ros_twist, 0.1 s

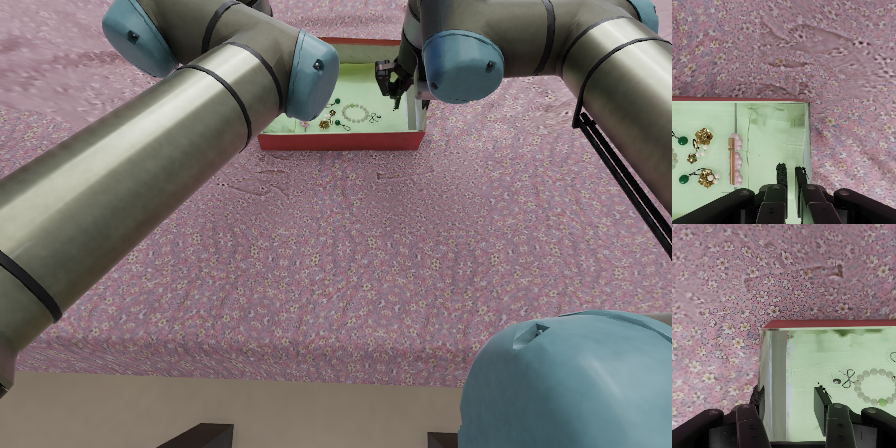R 667 -130 52, 0 0 -100, -3 100 0, 44. L 659 116 78, -1 0 -100, -4 100 0, 8. Camera 260 -22 683, 28 2 -96, 4 -100 -1

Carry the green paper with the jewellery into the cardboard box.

right_twist: {linear: {x: 0.001, y: -0.007, z: 0.002}, angular: {x: 0.00, y: 0.00, z: 0.00}}
right_gripper: {position: 0.043}
left_twist: {linear: {x: 0.002, y: -0.026, z: -0.008}, angular: {x: 0.00, y: 0.00, z: 0.00}}
left_gripper: {position: 0.000}
